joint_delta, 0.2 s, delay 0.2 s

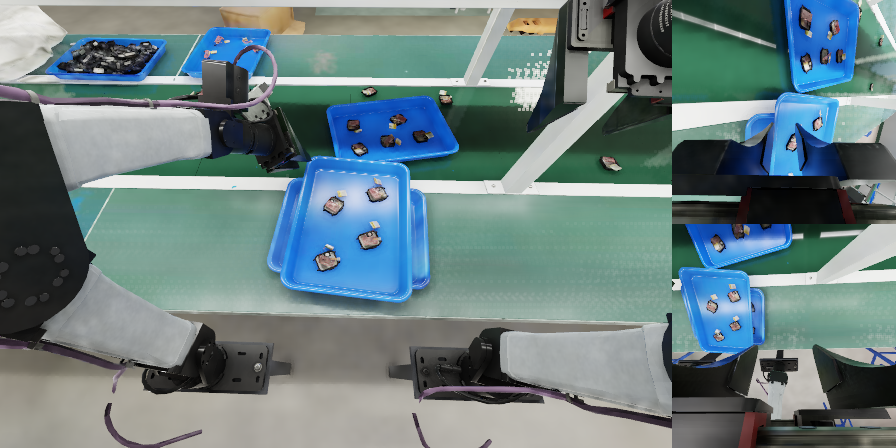R joints -12 84 111 -88 -6 -9, 269 -275 314, 48 0 -88, -3 -100 -2, 87. L joints -7 96 59 -8 22 -30, 401 99 102, 60 -46 -66, 2 -81 58, 33. Camera -2 4 525, 49 2 -87, 3 -100 -1

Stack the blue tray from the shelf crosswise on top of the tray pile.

L472618597550417440501
